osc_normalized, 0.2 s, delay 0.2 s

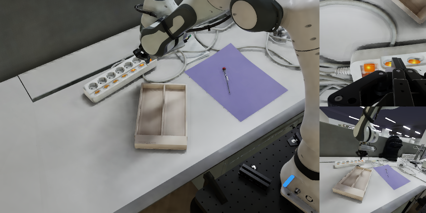R 692 125 101, 24 3 -97, 1 100 3, 0. Camera -228 680 1115, 53 -35 -77, -56 -83 0

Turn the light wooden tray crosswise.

[-0.145, 0.057, -0.002, 0.010, 0.059, -0.119, -0.12]
